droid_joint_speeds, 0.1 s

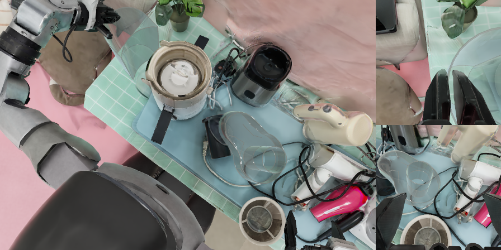R joints 14 -38 -65 -49 10 78 84, 172 -272 221, 74 33 -58, 38 -92 -3, 80. L joints -16 90 2 8 -73 56 -18, 303 337 183, 63 -9 -77, -14 -99 0, 6. Camera 100 -26 765, 15 11 -98, 59 -81 0

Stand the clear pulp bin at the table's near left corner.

[0.00, 0.00, 0.00, 0.00, 0.00, 0.00, 0.00, 0.00, -0.04, 0.01, -0.05, 0.03, 0.03, -0.01, -0.03, 1.00]
